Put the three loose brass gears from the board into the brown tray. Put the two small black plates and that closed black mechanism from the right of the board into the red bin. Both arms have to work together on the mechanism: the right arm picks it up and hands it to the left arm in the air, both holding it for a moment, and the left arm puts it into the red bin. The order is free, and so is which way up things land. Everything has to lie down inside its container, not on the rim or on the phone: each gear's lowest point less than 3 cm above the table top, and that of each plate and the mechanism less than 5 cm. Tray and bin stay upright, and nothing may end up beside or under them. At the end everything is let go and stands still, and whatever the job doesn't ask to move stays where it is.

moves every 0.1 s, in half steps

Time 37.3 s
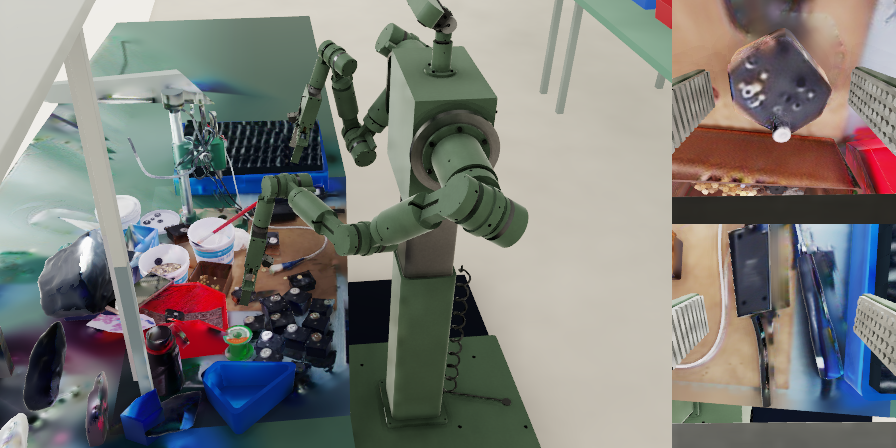C534 R474772744469595498491500600086e521759755 L445818636476597500501500400081e515730580 E500555

L496510498500500500493
L500500500500500500493
L500500500500500500486
L500500500500500500486
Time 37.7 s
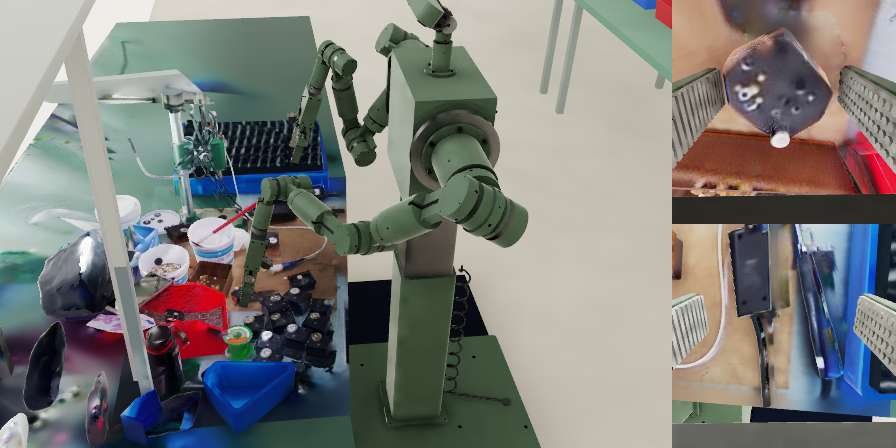C534 R474772744469595498491500600086e521759755 L445819636476597500501500400067e515730580 E500555

L500498500500500500486
L500500500500500500486
L500500500500500500486
L500498500500500500486
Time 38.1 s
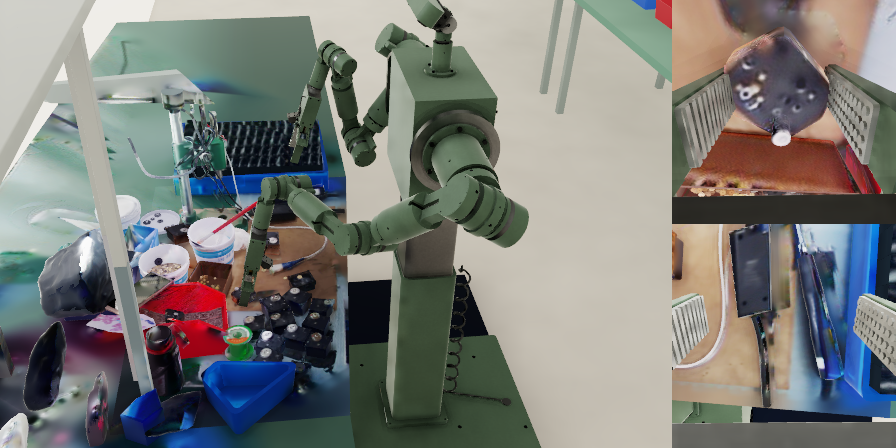C534 R473772744469595498491500600086e521759755 L445819636476597500501500400053e515730580 E500555

L500498500500500500486
L500500500500500500493
L500500500500500500493
L504482498500500500493
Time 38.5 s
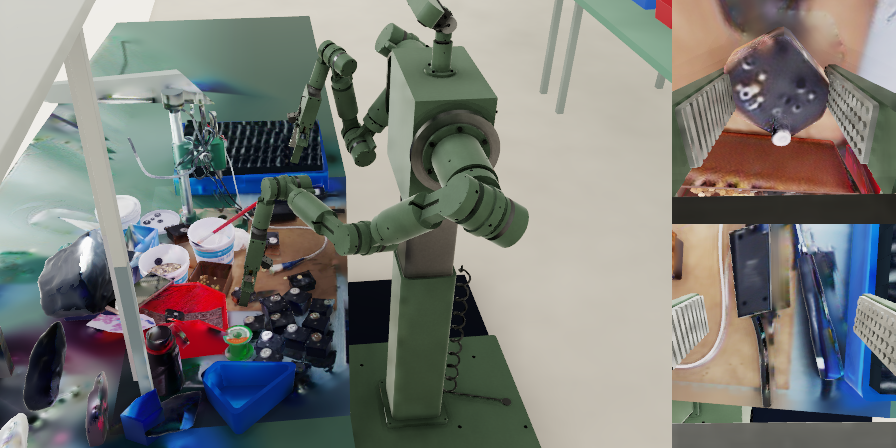C534 R473772744469595498491500600086e521759755 L445819636476597500501500400053e515730580 E500555

L508466497
L510452497
L510440497e506508501
L508450499e506504505
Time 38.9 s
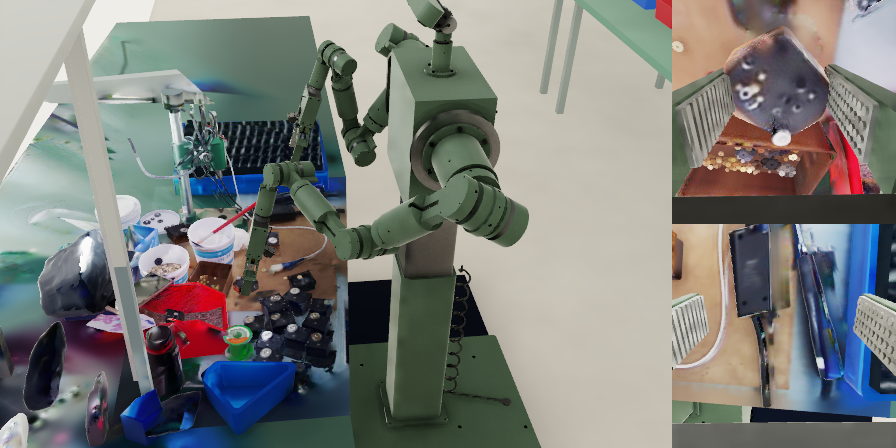C534 R473772744469595498491500600086e521759755 L447808635476597500501500400053e515732578 E500555

L508464501
L502482498
hold
hold
